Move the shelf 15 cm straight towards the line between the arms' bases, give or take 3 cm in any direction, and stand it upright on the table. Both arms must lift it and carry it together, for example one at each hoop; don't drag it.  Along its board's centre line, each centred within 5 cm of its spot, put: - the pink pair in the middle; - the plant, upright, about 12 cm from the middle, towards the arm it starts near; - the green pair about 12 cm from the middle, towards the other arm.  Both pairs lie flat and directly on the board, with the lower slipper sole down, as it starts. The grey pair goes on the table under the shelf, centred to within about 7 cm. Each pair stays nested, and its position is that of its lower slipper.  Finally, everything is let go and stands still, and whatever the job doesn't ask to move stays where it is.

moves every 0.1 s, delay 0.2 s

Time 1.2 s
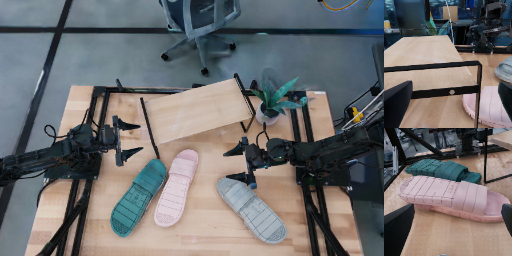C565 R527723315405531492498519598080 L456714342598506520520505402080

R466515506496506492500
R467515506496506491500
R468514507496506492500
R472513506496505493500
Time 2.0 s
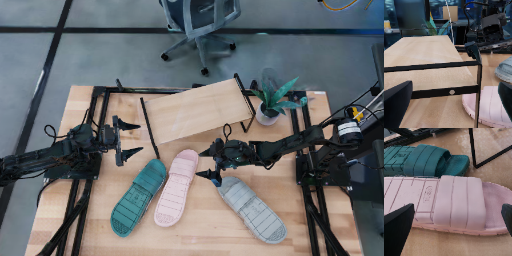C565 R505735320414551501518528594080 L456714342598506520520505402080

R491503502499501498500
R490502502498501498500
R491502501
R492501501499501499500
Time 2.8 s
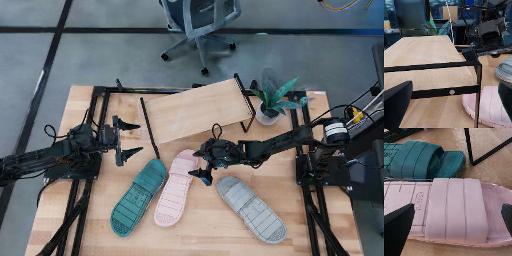C565 R500738321416555502521529593080 L456714342598506520520505402080

R496500500
R497498500
R498499500
hold
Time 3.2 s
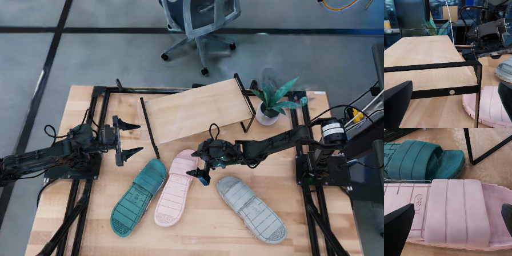C565 R499739322417556502523530593080 L456714342598506520520505402080

R499498500
R499498500
R499498500
R499498500
hold
R499498500
R499498500
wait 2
R492504500
R485509501
R485513500
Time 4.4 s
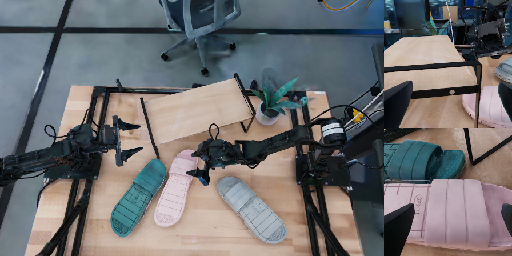C565 R498739322417556502523530593080 L456714342598506520520505402080

R488512499
R492509498
R493508499
R494507499
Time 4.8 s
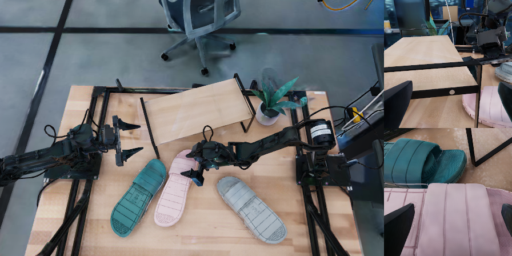C565 R493743322417556502523530593080 L456714342598506520520505402080

R495507499
R496505499
R497503499
R497503500
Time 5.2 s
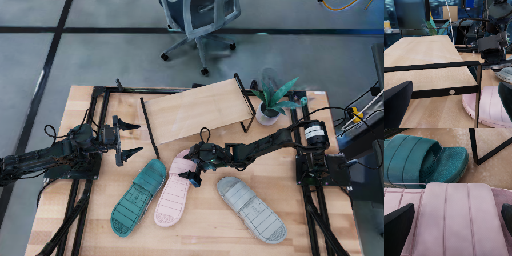C565 R491746321417556502523530593080 L456714342598506520520505402080

R497504500
R497504500
R497504500
R499503500500500500469
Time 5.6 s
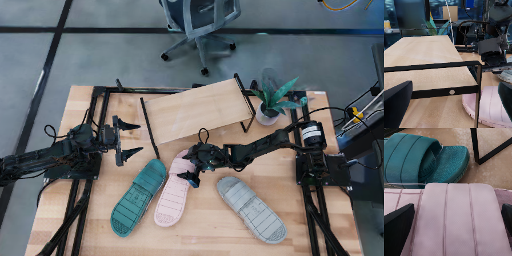C565 R490747321417556502522530593080 L456714342598506520520505402080

R499501500500500500469
R500501500500500500480
R500501500500500500483
R500501500500500500484
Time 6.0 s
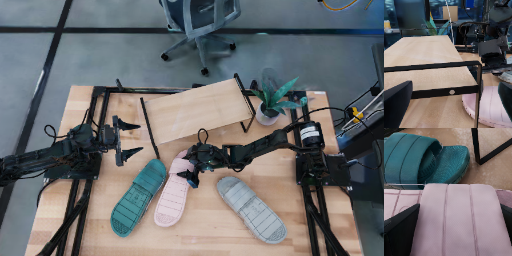C565 R489747321417556502522530593066 L456714342598506520520505402080

R500502500500500500484
hold
hold
hold
hold
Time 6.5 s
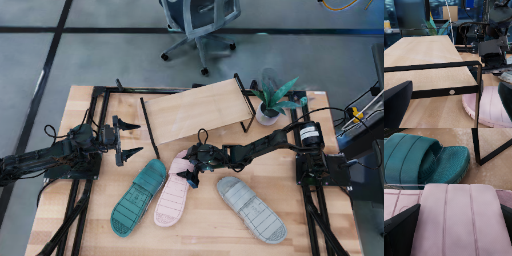C565 R489747321417555502522530593066 L456714342598506520520505402080

hold
R502487499
R503474499
R506462495499501498490
R508455490498502496490
R513450486497503494490
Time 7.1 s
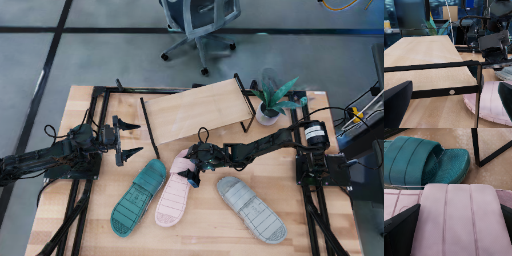C565 R491740320418557502523529593066 L456714342598506520520505402080

R516449484497503493490
R517446492496504493490
R518446500496505492490
R514456519502497497490
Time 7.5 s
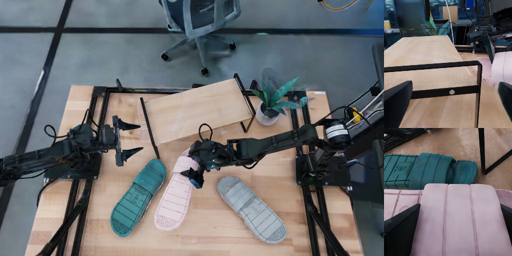C565 R496721315425566504530530590066 L456714342598506520520505402080

R510466532508488502490
R505480538509486503490
R503486536507489503490
R502490534505490503490
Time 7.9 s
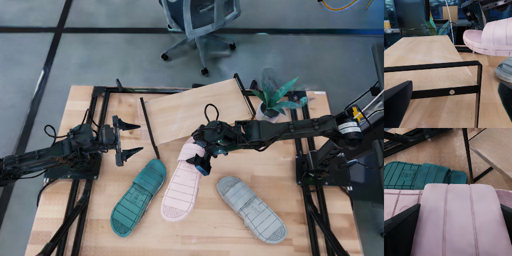C565 R500707326426567501522524595066 L456714342598506520520505402080

R501493522503494502490
R500493521504494503490
R500493527505492503490
R501491536506491503490
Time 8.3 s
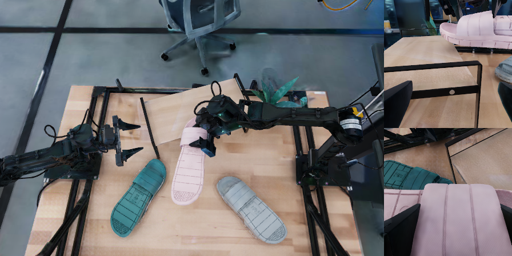C565 R501704338424565495511520597066 L456714342598506520520505402080

R500493522504494502490
R500495520501494502490
R499496528499493503490
R499494537499492504490
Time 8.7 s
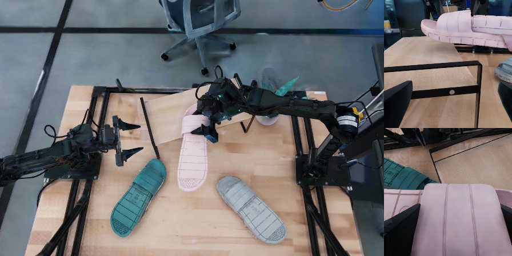C565 R501703347423563491502517599066 L456714342598506520520505402080

R500495522499495503490
R499497521498494502490
R498497528496493503490
R499495537495492504490
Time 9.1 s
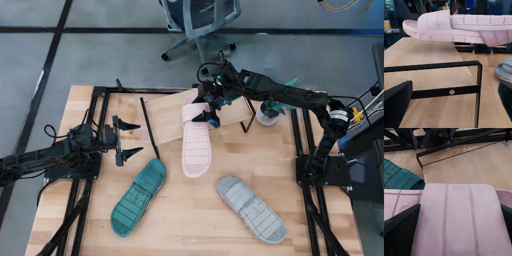C565 R501702359422560483493520598066 L456714342598506520520505402080

R499497521497495502490
R499497520497494502490
R498498528496493503490
R499497534495493504490
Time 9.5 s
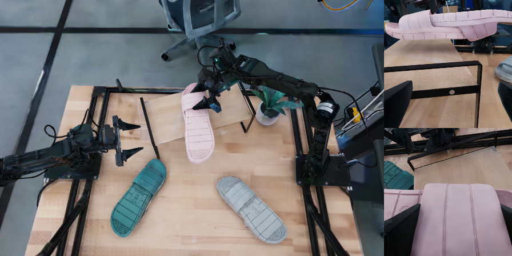C565 R500702370422556473485525596066 L456714342598506520520505402080

R499502528496494502490
R499504520497494500490
R499505516498495500490
R500506509500497499490
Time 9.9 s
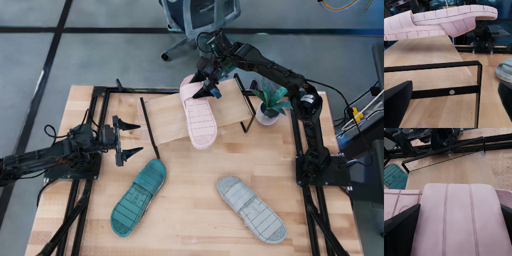C565 R500703382423552463476530592066 L456714342598506520520505402080

R499508502
R500508500501499498490
R500507500
R500503500501499499490
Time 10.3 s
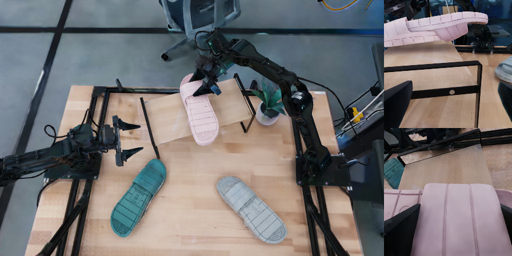C565 R500707384425553460474531591066 L456714342598506520520505402080

R500504499
R499503499
R499504500
R500502500
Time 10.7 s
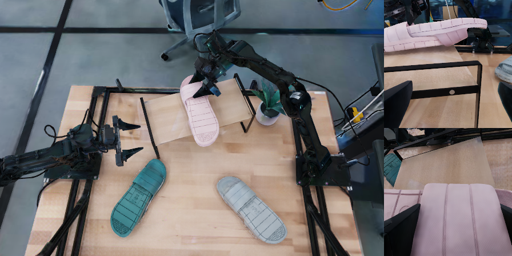C565 R500709384427555460473531591066 L456714342598506520520505402080

hold
R500500499500500500514
R499499499500500500514
R500498499500500500512
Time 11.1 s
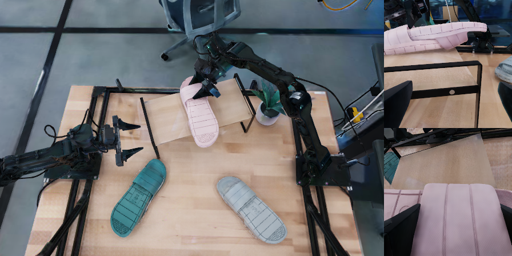C565 R500710384426555460473531591072 L456714342598506520520505402080

hold
hold
hold
hold
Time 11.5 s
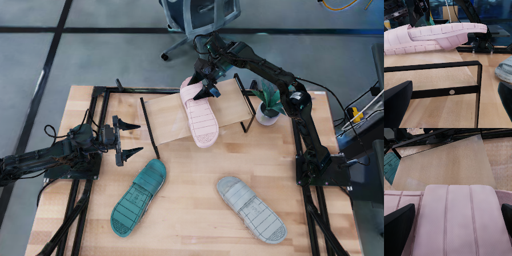C565 R500710384426555460473531591079 L456714342598506520520505402080

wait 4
R508489505499501503500 L500503495499504503500
R516478509498502506500 L500507490497508506500
R523476498498502505500 L500507487496511508500
R523482483498501502500 L500505487496511508500
R520487478 L500504489497510506500
R519489478499501500500 L500503489497510506500
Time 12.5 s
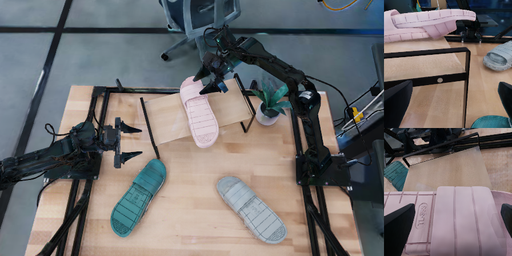C565 R508701383422549461473531591079 L456718338598518507507501400080

R520490473499501500500 L499505489497509506500
R521491471499502500500 L499505488497510507500
R513494481 L500503492498506504500
R513499480 L500502493498506504500
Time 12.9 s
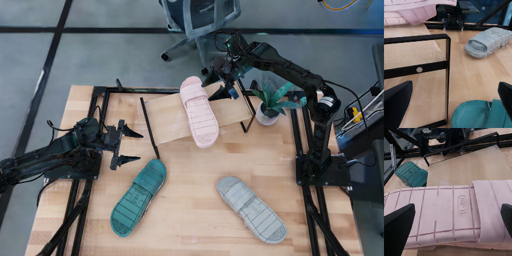C565 R516696373422548461475533591079 L455722333596527493494496400080

R517502474499499500500 L500506490497508506500
R521502469 L500506489496510506500
R514500480499500500500 L501502492498507504500
R513506481500496500500 L501503493498506504500
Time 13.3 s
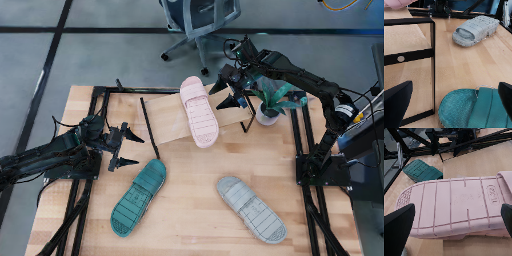C565 R522695363422548461475533591079 L455725329592534482484491402080

R516512476502492500500 L500505491498508505500
R518515470503490501500 L500507490497510506500
R512510480502494501500 L500503493498507504500
R511512481502494501500 L500503493498506504500
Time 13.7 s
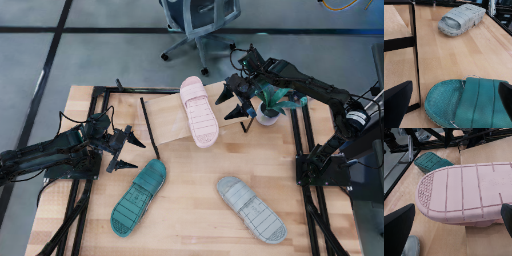C565 R528699354425548455467531589079 L455728326587540471474486404080

R513518477503492501500 L501505491498508505500
R516523473503490501500 L501507489497509507500
R511515483502494501500 L501503493498507504500
R510514481502494501500 L500503493498506504500
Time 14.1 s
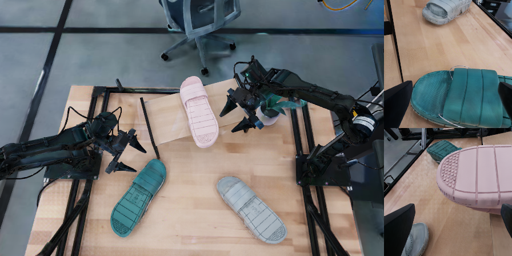C565 R533705345429549449457527586079 L455731322580546461466481408080

R511518477502493501500 L500505492498507505500
R514523472502491501500 L501506490497509506500
R509515482502493501500 L501503494498506503500
R509515481500496501500 L501502496498505502500
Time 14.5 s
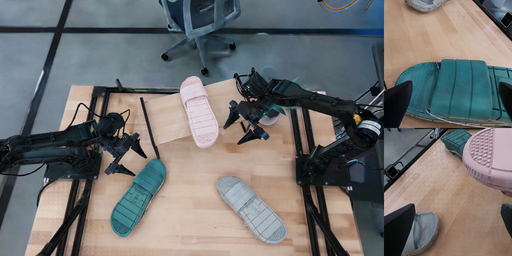C565 R538711336433549444448524582079 L454734318571550451459474413080

R510518476499497501500 L501502495498505503500
R512523471498496501500 L501503494498506504500
R508515481499497501500 L502501496499504502500
R507514481498499501500 L501499499
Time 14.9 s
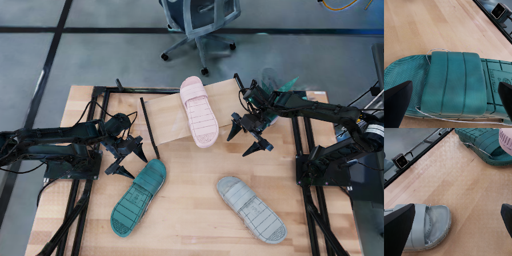C565 R542718327436548440443524579079 L453737316564552444454468417080

R509518475496500500500 L502498501
R510522470495500500500 L502497501
R507515480497499501500 L502497500
R506515481497499501500 L502497501
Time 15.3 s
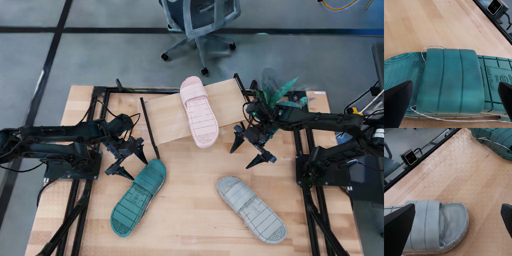C565 R545725318436544437443527577079 L453737315563553443453467418080

R506516479497500501500 L502497501
R506516477496500501500 L502497501
R505513482497500501500 L502497501
R503508490 L502498501
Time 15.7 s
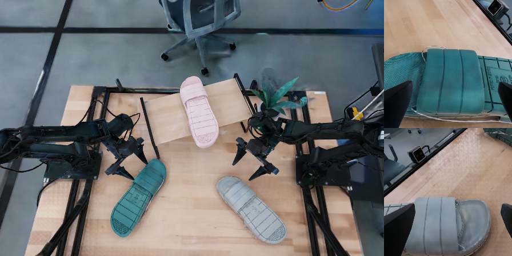C565 R547730309436541435442529576079 L453737315563553443454467418080

R503507491 L502498501
R503507491499500500500 L502498501
R503507491 L502498501
R502505493498500500500 L501498501
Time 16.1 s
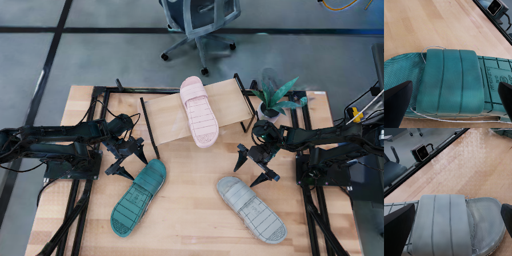C565 R549733305436539434441529575079 L453737315563553443454467418080

R502505494 L502497501
R502505495 L502497501
R502504496 L502498501
R502504496 L502497501
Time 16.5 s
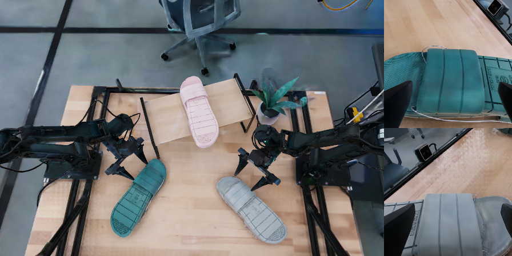C565 R549735303436538434441530575079 L453737315563553443454467418080

R501504496499500500500 L502497501
R501504496 L501498500
R501503498 L502498501
L502498501
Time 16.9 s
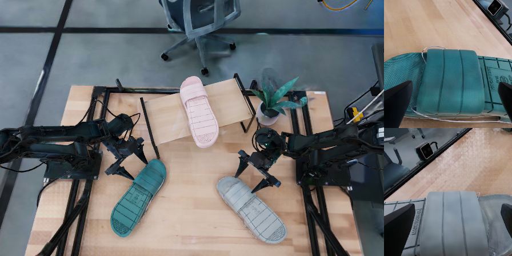C565 R550736301435537433440530575079 L453737315563553443454467418080

L502498501
L502497501
L501498501
L502498501
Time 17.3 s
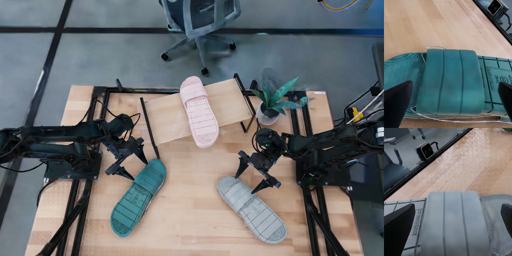C565 R550737301436538433441530575079 L453737315563553443454467418080

L502498501
L502497500
L501498501
L501498501
L502498501
L502498500
L502497501
L502497501
L502498501
